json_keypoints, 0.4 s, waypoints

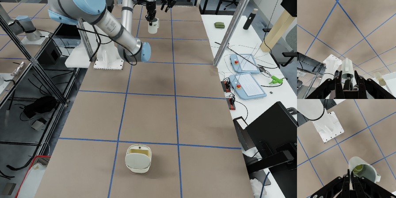R 373 41 353, 0 0 -100, 47 88 0, 6. L 474 154 410, -41 -41 -82, 70 -71 0, 45. Camera 418 -1155 988, -3 58 -81, 100 5 0
{"right": {"points": [372.6, 40.7, 472.9, 366.9, 29.0, 352.9, 379.4, 52.1, 352.9]}, "left": {"points": [523.4, 202.6, 507.9, 496.9, 130.6, 410.0, 451.2, 177.3, 409.9]}}

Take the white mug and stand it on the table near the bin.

{"right": {"points": [458.7, -56.5, 400.2, 452.7, -68.1, 280.5, 467.4, -54.6, 280.2]}, "left": {"points": [523.6, 202.4, 508.0, 496.8, 130.7, 410.1, 451.6, 176.8, 409.9]}}
